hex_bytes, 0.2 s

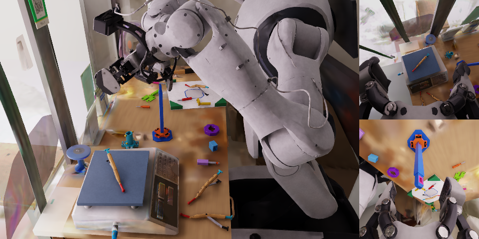R -72 581 1041, -1 100 2, -79 -2 61, 86. L -162 347 679, -76 60 26, 32 0 95, 120. Camera 825, 0 58 82, 100 0 0

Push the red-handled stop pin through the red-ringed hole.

8078107067FB80A7FF479800800800800800800000
